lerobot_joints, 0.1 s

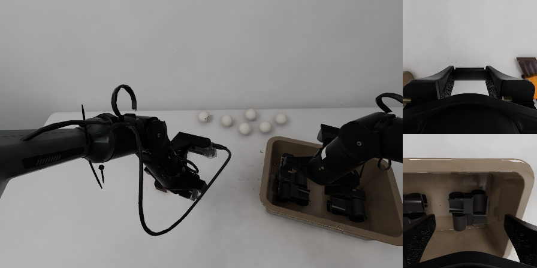R joints 20 88 -47 -2 41 38, 278 -201 116, 19 5 -98, 28 95 11, 99. L joints -30 101 -59 -19 44 7, 266 77 102, 3 -24 -97, 45 87 -20, 42. Camera 17 31 586, 66 1 -75, 0 -100 -2
{"right_j1.pos": 20.2, "right_j2.pos": 87.9, "right_j3.pos": -47.0, "right_j4.pos": -2.0, "right_j5.pos": 41.0, "right_j6.pos": 38.4, "right_grip.pos": 99, "left_j1.pos": -29.8, "left_j2.pos": 101.0, "left_j3.pos": -58.6, "left_j4.pos": -18.9, "left_j5.pos": 44.0, "left_j6.pos": 7.0, "left_grip.pos": 42}

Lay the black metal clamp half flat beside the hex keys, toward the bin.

{"right_j1.pos": 20.0, "right_j2.pos": 87.9, "right_j3.pos": -46.3, "right_j4.pos": -3.1, "right_j5.pos": 40.7, "right_j6.pos": 39.7, "right_grip.pos": 100, "left_j1.pos": -32.0, "left_j2.pos": 101.6, "left_j3.pos": -62.3, "left_j4.pos": -1.2, "left_j5.pos": 44.0, "left_j6.pos": -21.3, "left_grip.pos": 36}
